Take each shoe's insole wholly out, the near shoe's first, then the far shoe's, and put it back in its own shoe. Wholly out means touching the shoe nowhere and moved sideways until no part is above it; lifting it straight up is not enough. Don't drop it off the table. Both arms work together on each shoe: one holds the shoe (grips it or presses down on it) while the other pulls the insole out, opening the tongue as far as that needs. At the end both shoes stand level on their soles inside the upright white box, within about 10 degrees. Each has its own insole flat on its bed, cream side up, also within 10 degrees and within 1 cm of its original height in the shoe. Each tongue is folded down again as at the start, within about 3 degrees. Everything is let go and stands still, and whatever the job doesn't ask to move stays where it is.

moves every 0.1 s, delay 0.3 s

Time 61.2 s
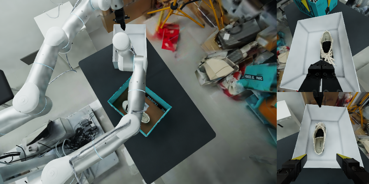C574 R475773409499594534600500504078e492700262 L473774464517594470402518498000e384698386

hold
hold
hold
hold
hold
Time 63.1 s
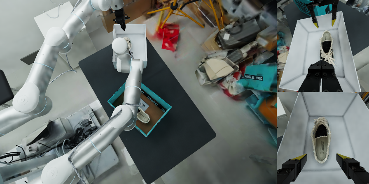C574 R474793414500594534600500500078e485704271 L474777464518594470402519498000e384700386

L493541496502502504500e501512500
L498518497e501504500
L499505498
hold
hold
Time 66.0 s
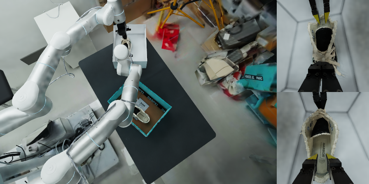C574 R474811420500592540600500500019e478713277 L474805461517595473402517500000e382710387

R500500500500500500540 L500506500
R500502500500500500523 L500504500
R500504500500500500511 L500504500
R500505500 L500504499
R500505499 L500504499
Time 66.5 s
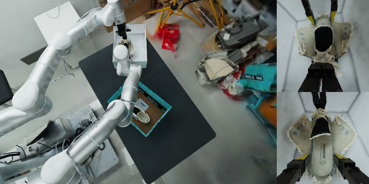C574 R474811420500591541600500499071e477714278 L474806460517595473402518500000e382711387

R500504499 L500504499
R500504499 L500504499
R500505499 L500505499
R500505499 L500505498
R500505499 L500504498
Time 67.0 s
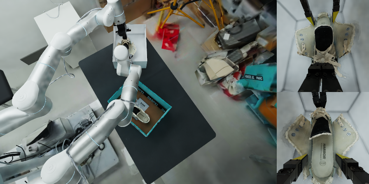C574 R474813421500591541600500499074e476714278 L474807461517595473402518500000e382711387

R500505499 L500505498
R500505499 L500505498
R500505499 L500505498
R500505499 L500506498
R500505499 L500506498
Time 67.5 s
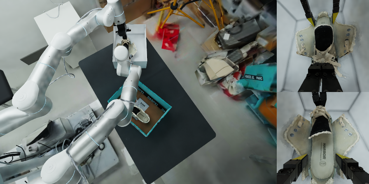C574 R474814421500591541600500499074e476715278 L474807461517595473402518500000e382711387

R500505499 L500506498
R499505498499500500460 L500506498
R499504498499500500460 L500506498
R499503498500499500460 L500506498
R500503498500500500460 L500506497
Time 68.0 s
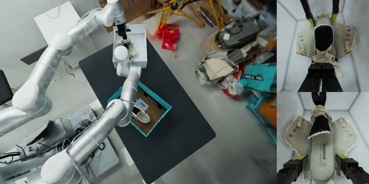C574 R474815421500591541600500499059e475716279 L474807461517595473402518500000e382712387

R500503498500500500460 L500505497
R500502498499500500460 L500505497
R500502498 L500505497
R500502499 L500505497
R500502499 L500505497
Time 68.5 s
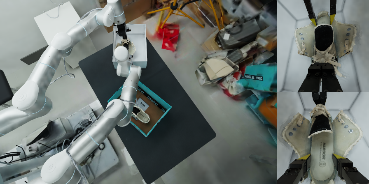C574 R474815421500591541600500499056e475716279 L474807461518595473402518499000e382712387

L500505497
L500505497
L500505497
L500505497
L500505498
L500505497
L500505497
L500505498
L500505497
L500505497
R500496499497499499490 L500505498
R500490499493499499490 L500505497
R500486500492500500490 L500505497
R500484502492500500490 L500506497
R500486502493500500490 L500506496
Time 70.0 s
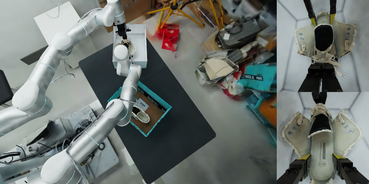C574 R474814420500593536600500500055e474715280 L474807461518595473402518499000e382712387

R500485503494500500490 L500506496
R500483502493500500490 L500508495e502504499
R501480504493501500490 L501507495
R501481505493501500490 L501505495
R501481503493501501490 L501505494
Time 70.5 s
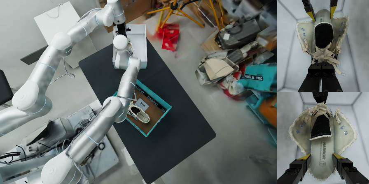C574 R474808419500598521600500500056e468712284 L474807462518595474402518499000e382712387

R500481501494501501490 L501505494
R500480501494501500490 L501505494
R500485502496501500490 L501505494
R499488500497501501490 L501505494
R500488494496500501490 L501505494
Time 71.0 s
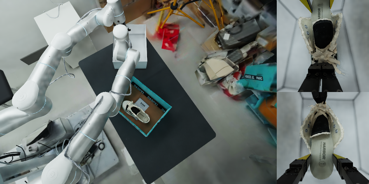C574 R474801417500600506600500501056e458709291 L474807462518595474402518499000e382712387

R500486493496501500490 L501505494
R500488494497500500490 L501505494
R500489494497500500490 L501505494
R501488492497500500490 L501505494
R501487492497500500490e505491498 L501505494
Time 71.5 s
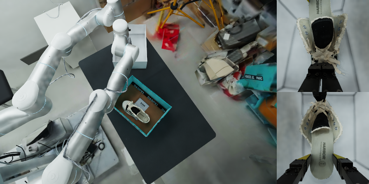C574 R474796414500600498600500500056e452706293 L474807462518595474402518499000e382712387

R502487491497500500490 L501505494
R499486492497500501490 L501505494
R501490495 L501505494
R501490496499500500490 L501505494
R501488494498500500490 L501505494
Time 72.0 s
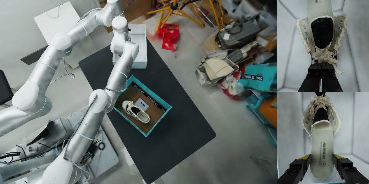C574 R474790408500600490600500499056e453703293 L474807462518595474402518499000e382712387

R501485494498500500490 L501505494
R501485494498500500490 L501505494
R501489497 L501505494
R501489497499500500490 L501505494
R501488494498500500490 L501505494
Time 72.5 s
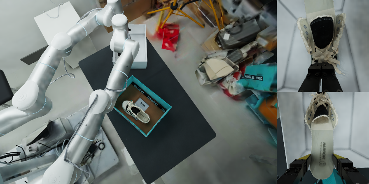C574 R474785405500599486600500499056e454700292 L474807462518595474402518499000e382712387

R501485494498500500490 L501505494
R501485494498500500490 L501505494
R500489497 L501505494
R500494500 L501505494
R500498501 L501505494
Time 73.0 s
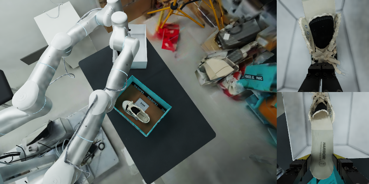C574 R474780401500598482600500499056e455697292 L474807462518595474402518499000e382712387

L501505494
L501505494
L501505494
L501505494
L501505494
L501505494
L501505494
L501505494
L501505494
L501505494
L501505494
R499498497499500501490e502499499 L501505494
R495492490498499502490e510496495 L501505494
R489484481496499504490e523493487 L501505494
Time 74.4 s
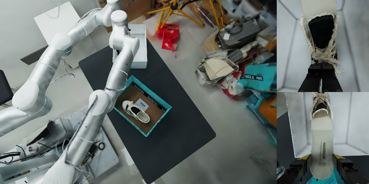C574 R474778401500598482600500499056e456695291 L474807462518595474402518499000e382712387

R493477468494499503490e534492480 L501505494
R486465463495499506490e543491473 L501505494
R490457456496497504490e547492467 L501505494
R496456450496497501490e549497462 L501505494
R500454446498497500490e547501460 L501505494
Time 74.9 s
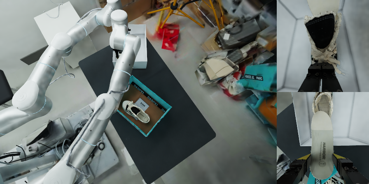C574 R470769389495596473600505499056e467693284 L474807462518595474402518499000e382712387

R503454447500498499490e544505459 L501505494
R508459448500499497490e538508461 L501505494
R509467454501499496490e530510466 L501505494
R507474465502500497490e523509473 L501505494
R505484478e514507483 L501505494
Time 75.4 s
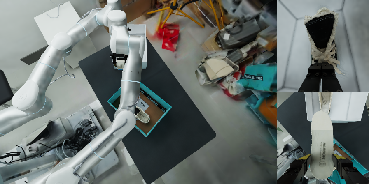C574 R472748362497594467600503500056e486692267 L474807462518595474402518499000e382712387

R502494490e506503492 L501505494
R500499497 L501505494
R500501498 L501505494
R500501498 L501505494
L501505494
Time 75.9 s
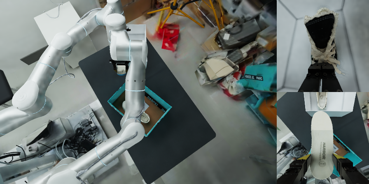C574 R474740353499595469600501500056e494695259 L474807462518595474402518499000e382712387

L501505494
L501505494
L501505494
L501505494
L501505494
L501505494
L501505494
L501505494
L501505494
R500501504e498499503 L501505494
R500504516e492496510 L501505494
R499508532502500501490e484492520 L501505494
R498514545e476491528 L501505494
R498521551501501501490e468491535 L501505494
R497529555502501501490e462493539 L501505494
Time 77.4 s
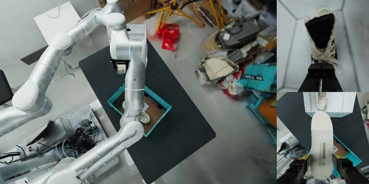C574 R474742358499596471600501500056e490694263 L474807462518595474402518499000e382712387

R497534555e457496539 L501505494
R498541548500502501490e453500539 L501505494
R498545542500502500490e453503536 L501505494
R499544533e457506530 L501505494
R499541523500502499490e462508524 L501505494
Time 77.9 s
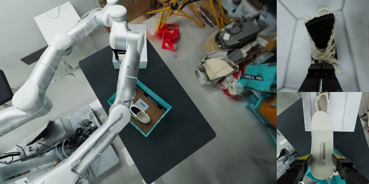C574 R474757385498597474600502501056e474692279 L474807462518595474402518499000e382712387

R495533516e471506516 L501505494
R502523506e482504510 L501505494
R503512500e492503505 L501505494
R499503501 L501505494
L501505494
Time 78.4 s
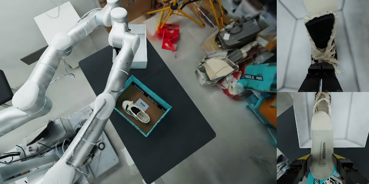C574 R474774396500597475600500500056e458694290 L474807462518595474402518499000e382712387

L501505494
L501505494
L501505494
L501505494
L501505494
L501505494
L501505494
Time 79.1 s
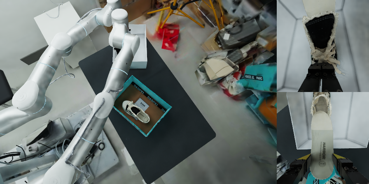C574 R474775396499597475600501499056e457695291 L474807462518595474402518499000e382712387

L501505494
L501505494
L501505494
L501505494
R500505503501499499490 L501505494
R500510507503500499490 L501505494
R500512507503500500490 L501505494
R502512506503500500490 L501505494
R502512507503500500490 L501505494
R502512507503500500490 L501505494
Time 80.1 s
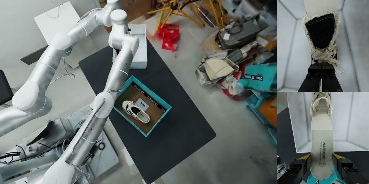C574 R473778399500598478600500500056e457697291 L474807462518595474402518499000e382712387

R501510506 L501505494
R501510506503500500490 L501505494
R500511509504500500490e503507499 L501505494
R501512508503500499490 L501505494
R502512507503500499490 L501505494
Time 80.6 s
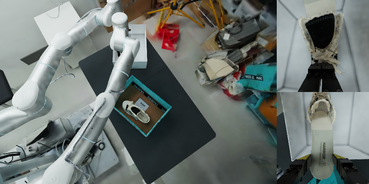C574 R474784403499599484600501499056e458700291 L474807462518595474402518499000e382712387

R501513507503500500490 L501505494
R501512508503500500490 L501505494
R501508506 L501505494
R500508507503500500490 L501505494
R500508510504500500490e503507499 L501505494
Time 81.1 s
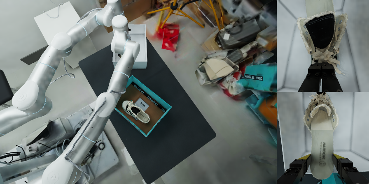C574 R474789408500600490600500500056e458704291 L474807462518595474402518499000e382712387

R501510509504500500490 L501505494
R498507512505500501490 L501505494
R500507510504500500490 L501505494
R500508510504500500490 L501505494
R500509511505500500490 L501505494
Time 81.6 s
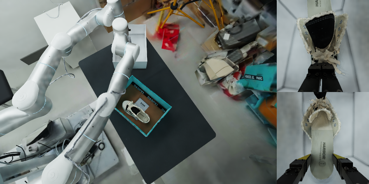C574 R474794412500600497600500500056e458707291 L474807462518595474402518499000e382712387

R500509510505500500490 L501505494
R500507508503500500490 L501505494
R500506507504500500490e503504498 L501505494
R499506507505501500490 L501505494
R502509503504500499490 L501505494
